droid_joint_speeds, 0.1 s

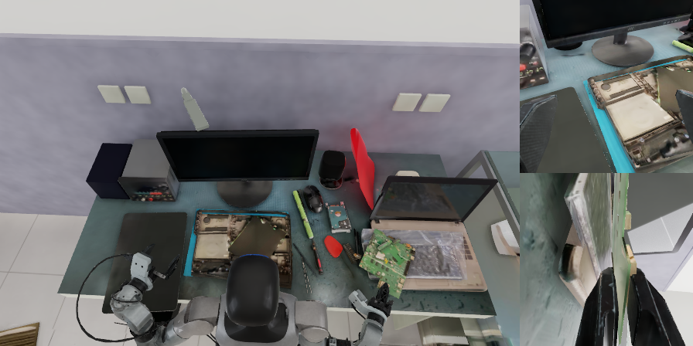R joints 3 1 -95 -4 -61 -69 26, 134 -404 58, 89 -44 -13, 11 -7 99, 6. L joints 13 46 94 -44 -36 80 -79, 166 286 200, 90 -35 -25, -36 -93 1, 82. Camera -140 -21 1087, 56 3 -83, 5 -100 -1

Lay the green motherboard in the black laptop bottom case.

[0.03, 0.00, 0.03, -0.22, 0.41, 0.13, 0.38, 1.00, 0.00, 0.00, 0.00, 0.00, 0.00, 0.00, 0.00, 0.00]
